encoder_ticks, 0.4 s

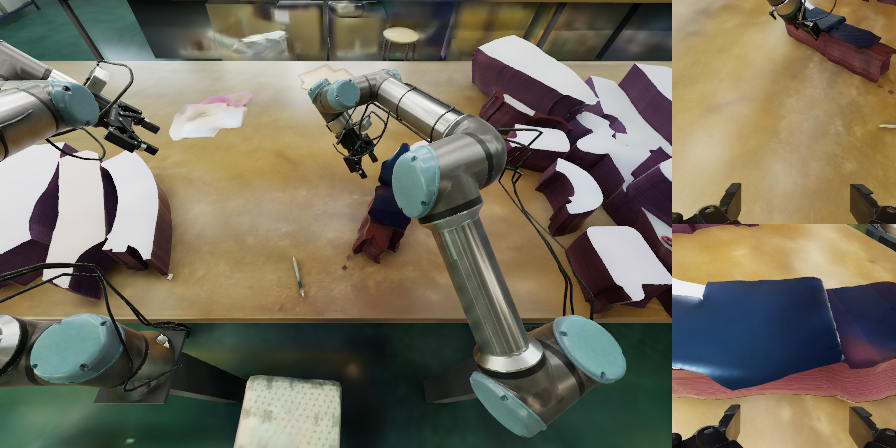R joints 117 -33 40 -63 -111 -28, 598 -126 98, -30 -56 -77, -88 47 0, 87. L joints 91 -96 111 -118 -125 -112, 480 460 306, 19 -58 -79, -95 -32 0, 88. Camera -112 -2 762, 58 0 -81, 0 -100 0
3381,1671,2502,1331,782,1726,87,3088,955,3314,706,623,777,88

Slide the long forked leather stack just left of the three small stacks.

3379,1683,2541,1280,782,1724,87,3088,955,3314,706,623,777,87
